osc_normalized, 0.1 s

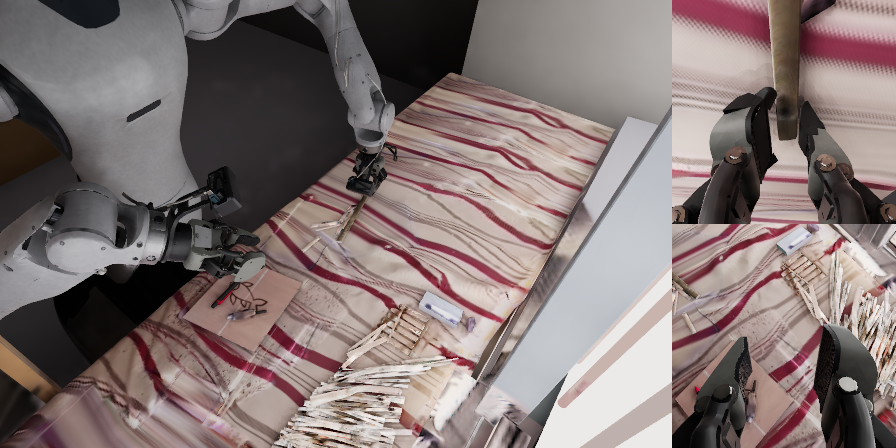R 404 -37 315, 49 71 -51, 81 -59 -3, 46. L 283 473 14, 5 -1 -100, -97 -24 -5, 15. Camera 773 -302 859, -42 53 -74, 78 62 0

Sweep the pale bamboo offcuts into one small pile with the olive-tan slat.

[0.000, 0.000, 0.000, 0.000, 0.000, 0.000, 0.24, 0.007, 0.007, 0.012, 0.000, 0.000, 0.000, 1.00]
